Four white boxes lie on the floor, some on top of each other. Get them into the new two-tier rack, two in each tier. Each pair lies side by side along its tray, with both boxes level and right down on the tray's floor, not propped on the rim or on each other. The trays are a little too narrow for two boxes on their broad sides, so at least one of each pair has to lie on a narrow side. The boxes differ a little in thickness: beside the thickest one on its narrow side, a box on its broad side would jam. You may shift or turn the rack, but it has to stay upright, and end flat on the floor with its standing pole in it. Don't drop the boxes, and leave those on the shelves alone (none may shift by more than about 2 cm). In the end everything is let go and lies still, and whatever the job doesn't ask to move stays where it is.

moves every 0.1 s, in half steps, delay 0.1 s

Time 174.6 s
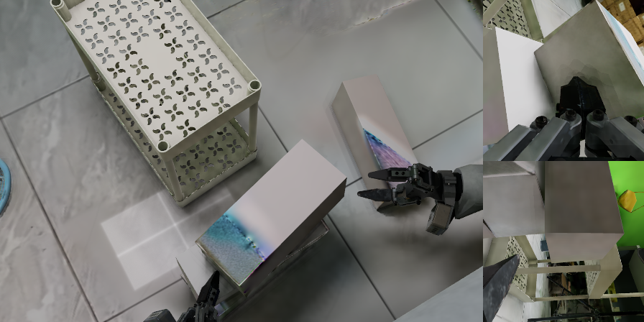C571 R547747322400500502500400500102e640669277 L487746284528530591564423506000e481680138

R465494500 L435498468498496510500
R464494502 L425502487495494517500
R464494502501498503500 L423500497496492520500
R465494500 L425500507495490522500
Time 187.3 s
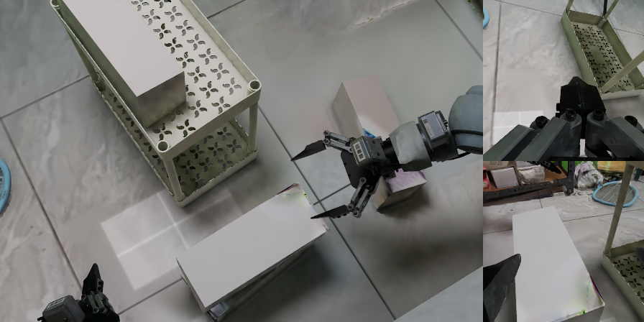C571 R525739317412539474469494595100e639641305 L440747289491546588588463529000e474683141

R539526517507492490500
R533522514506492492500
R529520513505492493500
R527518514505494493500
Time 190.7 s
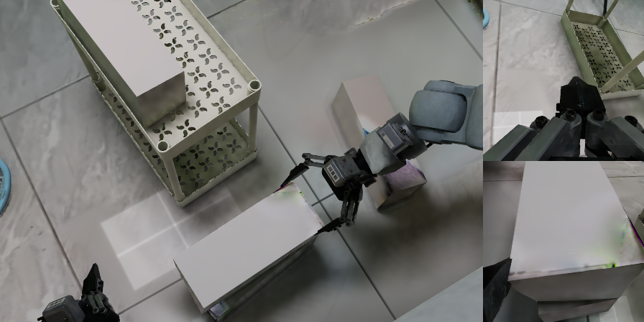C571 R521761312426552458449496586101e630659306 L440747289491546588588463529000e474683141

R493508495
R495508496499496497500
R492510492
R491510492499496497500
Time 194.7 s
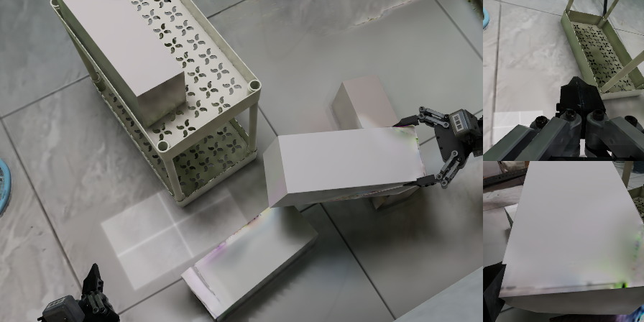C571 R565749338407534490489499599099e644653290 L440747289491546588588463529000e474683141

R511490550504516502490
R505488565506522502490
R507484581507526503490e502516481
R504490552504516502490e499522478
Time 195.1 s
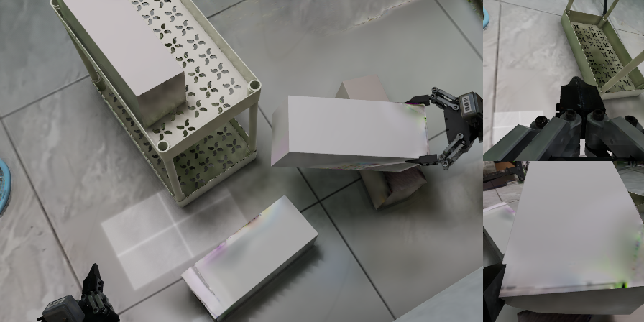C571 R567747349406534503502497600099e644655288 L440747289491546588588463529000e474683141

R499488554504516502490
R497486568506520501490
R493482582508524501490
R491484551506514502490e496522483
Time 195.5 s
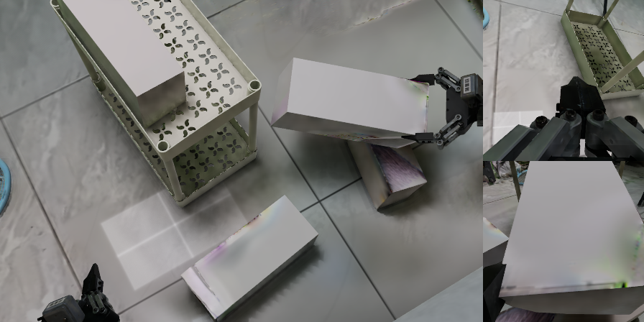C571 R568747361408535517516494598099e644658285 L440747289491546588588463529000e474683141

R487482551506514502490e495524481
R484480567508522501490
R483474580508524501490
R485478546506512502490
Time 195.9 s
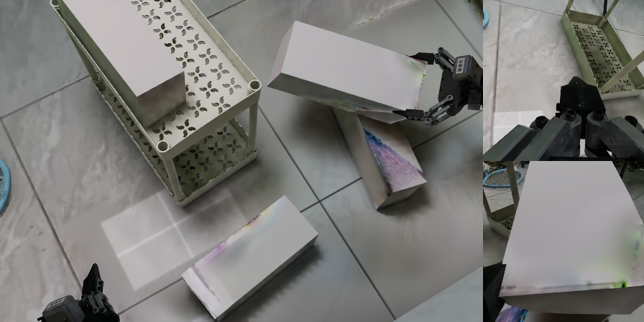C571 R566745372411535530529491595099e644660283 L440747289491546588588463529000e474683141

R478474545504514500490e499512487
R472470560504524500490e501510483
R467456566507526503490
R451448559504526502490
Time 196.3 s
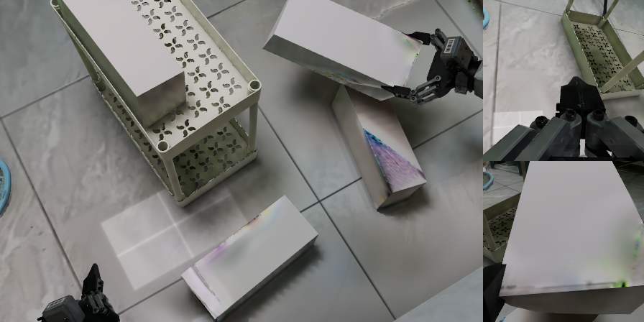C571 R562742383417535544543488590099e644660281 L440747289491546588588463529000e474683141

R435436559503532499490
R414414537500530500490
R403408513497526501490
R398406489495522502490
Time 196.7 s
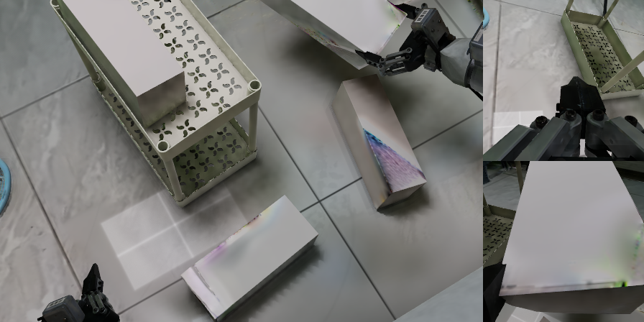C571 R550731392432540562563488577099e646658281 L440747289491546588588463529000e474683141

R397406476492518503490
R399404466492514503490
R402404465492514503490e482536497
R401402466494514504490e467556501
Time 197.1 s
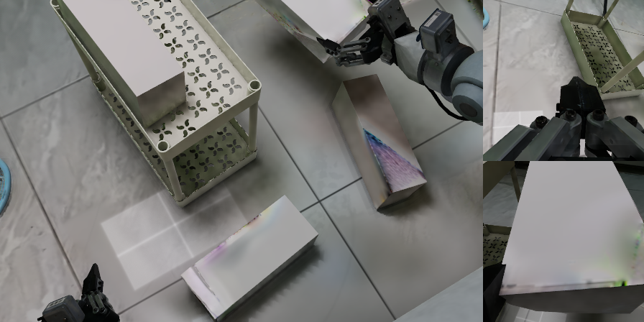C571 R534717386442547567573493568099e644660281 L440747289491546588588463529000e474683141

R401400466493516506490
R401400466493514506490
R400402464494514504490e426566546
R436430481498508504490e453532539
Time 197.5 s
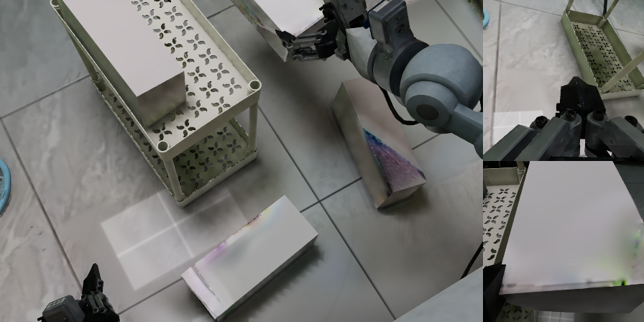C571 R517703380452553570582498557099e635672283 L440747289491546588588463529000e474683141

R466458494505498504490
R495490502
R497494501
R498492504
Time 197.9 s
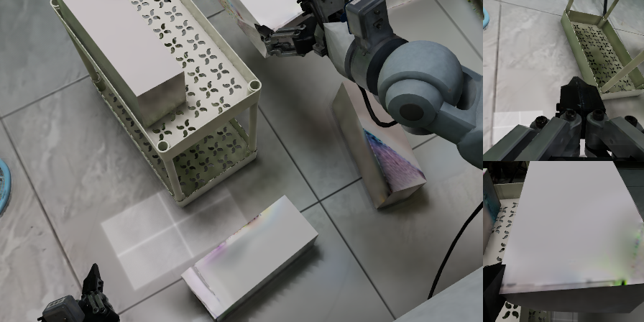C571 R513698379451551571582498558099e631675287 L440747289491546588588463529000e474683141

R498492504
R499494502
R499496502
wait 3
R476500479497500501490
R454504461496498500490
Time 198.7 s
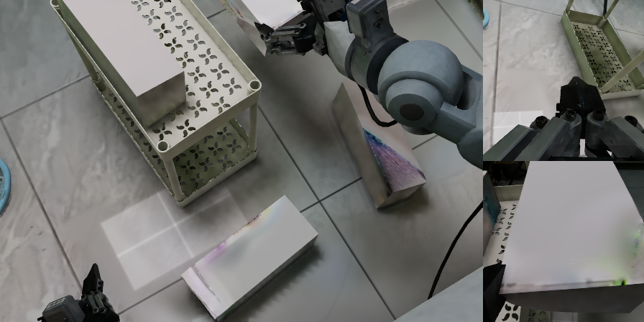C571 R513698379452551572582498557099e630675288 L440747289491546588588463529000e474683141

R446506453494496499490e476508527
R447506456e477502534
R444502459
R446504459
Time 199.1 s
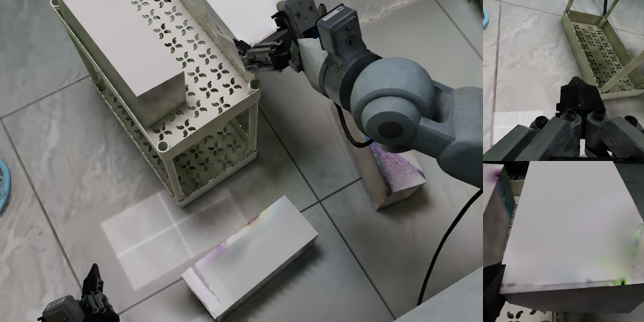C571 R502699370452553570582499557099e624678292 L440747289491546588588463529000e474683141

R447506460e468510523
R447506462e462508532
R455506468
R463508473
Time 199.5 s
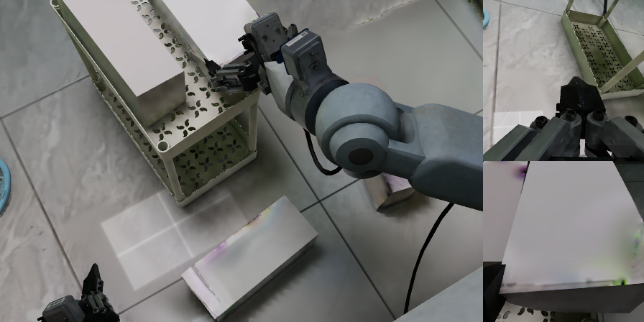C571 R492700362450553569581500558099e617681296 L440747289491546588588463529000e474683141

R473510482e483494525
R472514479e486486533
R477512482
R487520490
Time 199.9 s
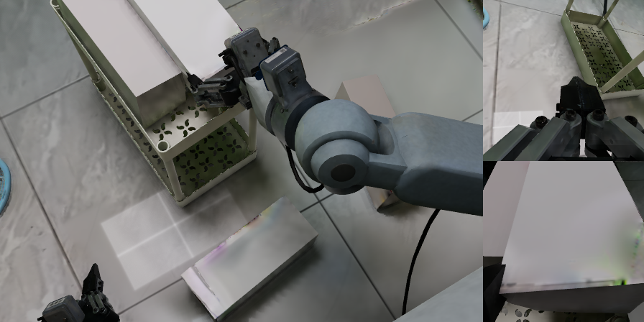C571 R488701360451552570582499558099e614681299 L440747289491546588588463529000e474683141

R492532492e506482518
R500544496e514476519
R501542498
R501536498
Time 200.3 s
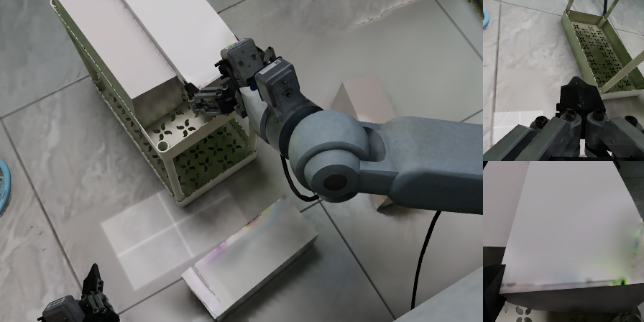C571 R487707359451552570581500558099e614679302 L440747289491546588588463529000e474683141

R503522499
R503522497e505488509
R503522499e506488511
R503522499
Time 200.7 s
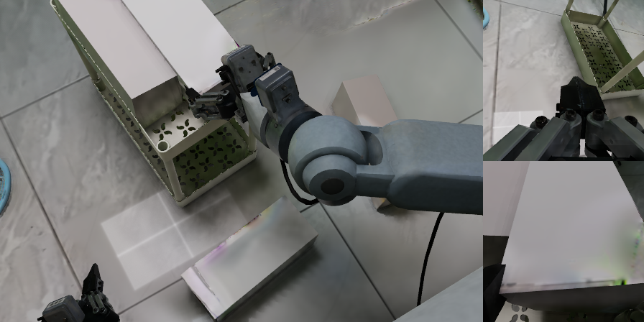C571 R487711359451552569581500558099e615678302 L440747289491546588588463529000e474683141

R502518501
R502518501
R503522499
R503518499
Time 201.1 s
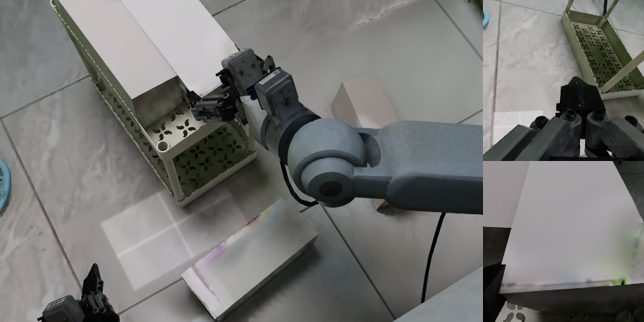C571 R487713359450552569581500558099e615678302 L440747289491546588588463529000e474683141

R501512498
R501506498
R501506498
R501506498
R501506498
R501504498
R501504498
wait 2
R501502498500500500514
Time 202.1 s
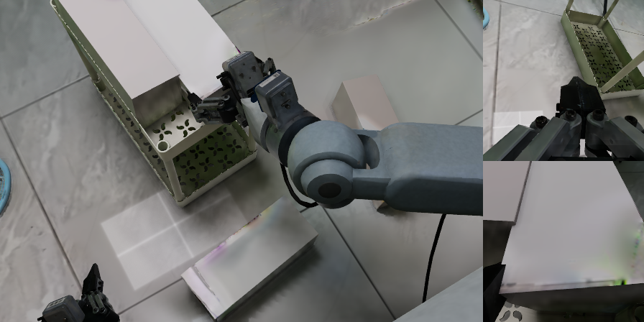C571 R487714359451552569581499558099e615678302 L440747289491546588588463529000e474683141

hold
hold
hold
hold
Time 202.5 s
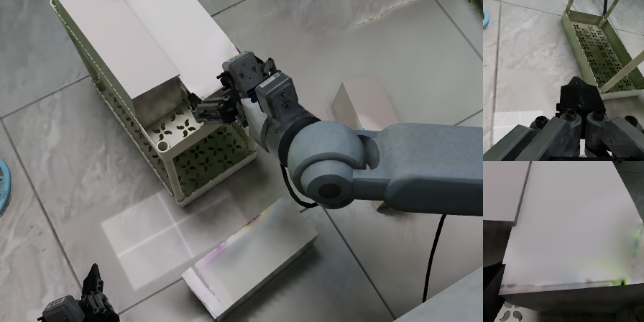C571 R487715359451552570581500558100e617677302 L440747289491546588588463529000e474683141

hold
R518482473
R537460449
R540466432498492499500
R535482433498486499500
R528494449496488498500
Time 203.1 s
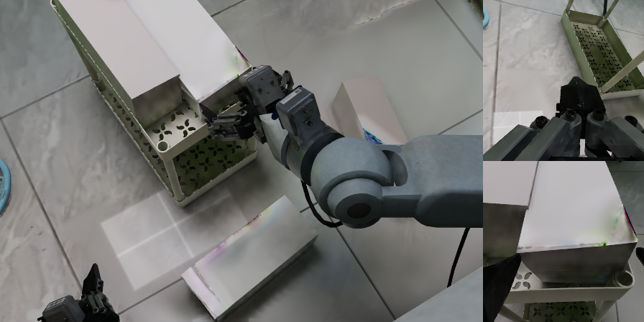C571 R495710348448553567579499562100e624672300 L440747289491546588588463529000e474683141

R519522456495480496500
R514544458495472496500
R519546471496480494500
R518550473496480494500
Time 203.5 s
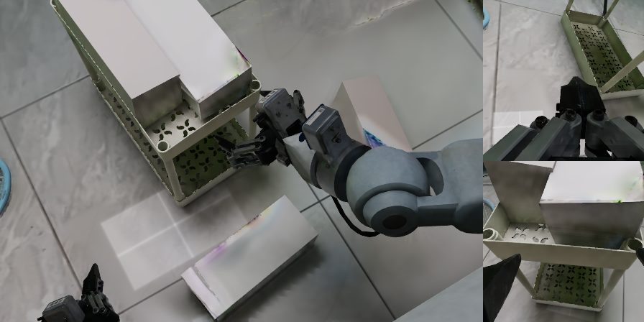C571 R498716340440557557568499573100e633662299 L440747289491546588588463529000e474683141

R515554465493474495500
R519550476494480493500
R517548477496478494500
R516556468496472494500
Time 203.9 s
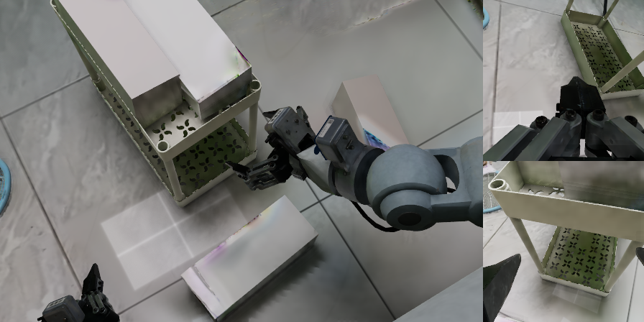C571 R499724332432560543554501584100e638655299 L440747289491546588588463529000e474683141

R519546482496482494500
R518542484496480494500
R515548476493470495500
R521560481492466492492
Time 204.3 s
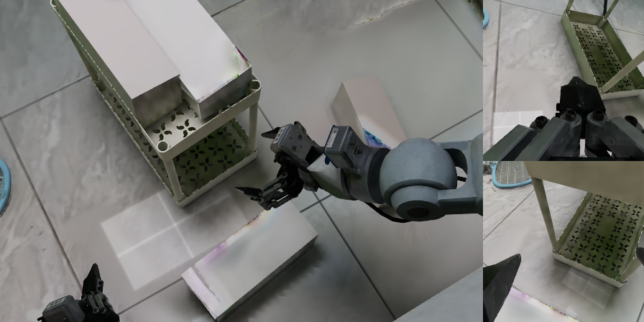C571 R502734325428564526536504593100e639652299 L440747289491546588588463529000e474683141

R522558485494466493492e499500502
R522552490494468493494e495506502
R521550492493468495500
R518548494493468495500
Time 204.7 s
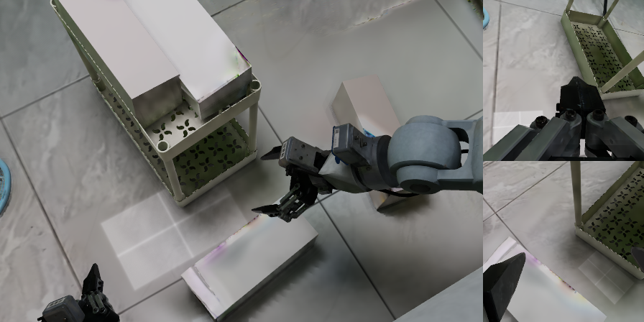C571 R505745320426568503511508599093e638652301 L440747289491546588588463529000e474683141

R518548494492468494500
R515544496492466494500
R515542500493468495500
R515542504493468497500
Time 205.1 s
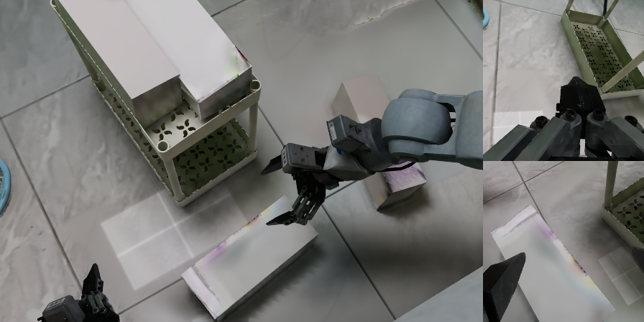C571 R509754316431570480486515598093e633656305 L440747289491546588588463529000e474683141

R516542503493466497500
R515542504493468495500
R514540504493468495500
R512538503493470497500
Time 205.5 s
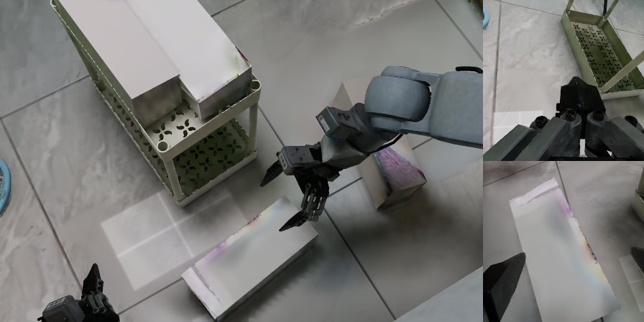C571 R512762314441569458461521590093e624662309 L440747289491546588588463529000e474683141

R511534505493476497500
R511528505495482496500
R506516507499490497500
R504510506499490497500
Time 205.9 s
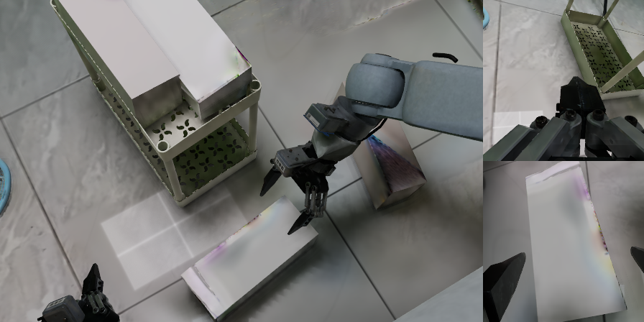C571 R514767313449568448450526583093e615667313 L440747289491546588588463529000e474683141

R506512502498488499500
R501514503498488499500e475518502
R506514502497490497500e475516502
R501510503498490499500
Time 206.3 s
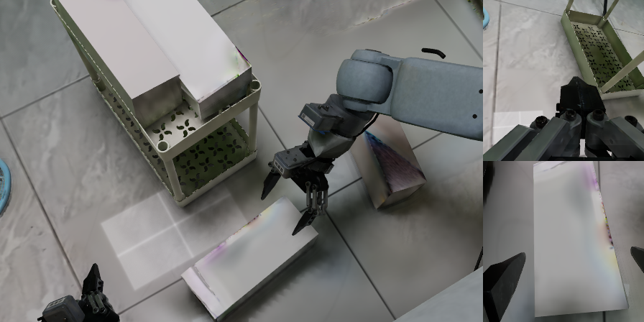C571 R515770312455567442443528577093e610669314 L440747289491546588588463529000e474683141

R503512503498490499500
R500506504
R499502506
R502500505
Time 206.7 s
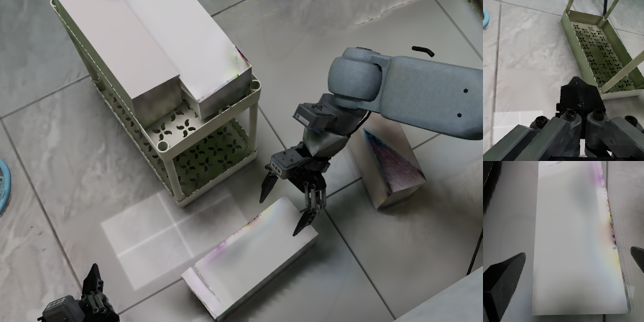C571 R515771312458567439440529574093e607671315 L440747289491546588588463529000e474683141

R500500504
hold
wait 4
R479512482
R456524466
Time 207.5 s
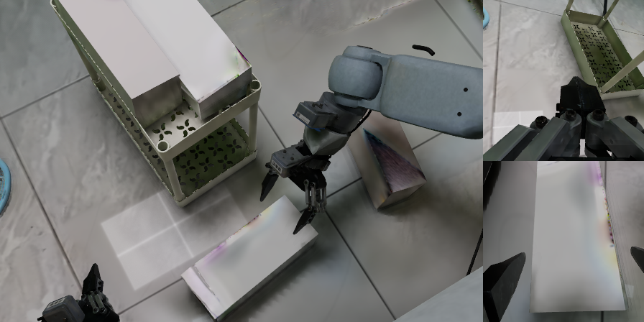C571 R514772313458568440440529574093e606671315 L440747289491546588588463529000e474683141

R462518466
R471520470
R472524475502502501500
R468524467
